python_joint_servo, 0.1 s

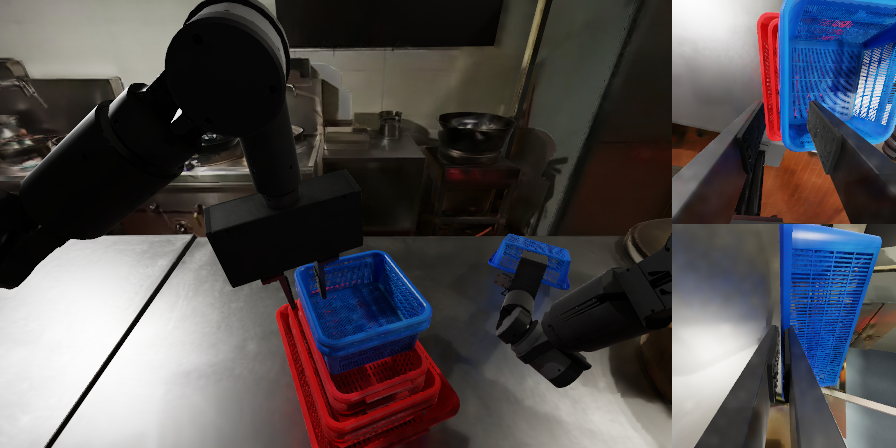R joints 5 95 92 70 48 -53 -111, 720 -416 90, 78 -52 -34, 28 -19 94, 3. L joints -37 103 149 57 79 119 -103, 458 52 282, 20 -7 -98, 35 -93 14, 35. Torso joints 494. Base. Camera 134 -3 580, 86 3 -51, 3 -100 -1
right.servo_j([0.090, 1.652, 1.613, 1.226, 0.843, -0.928, -1.936])
right.gripper.move(0.003)
left.servo_j([-0.643, 1.804, 2.596, 1.001, 1.382, 2.081, -1.791])
left.gripper.move(0.035)
torso.move(0.494)
base.move(0.000, 0.000, 0.000)

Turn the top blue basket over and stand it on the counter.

right.servo_j([0.038, 1.653, 1.604, 1.189, 0.837, -0.936, -1.920])
right.gripper.move(0.041)
left.gripper.move(0.034)
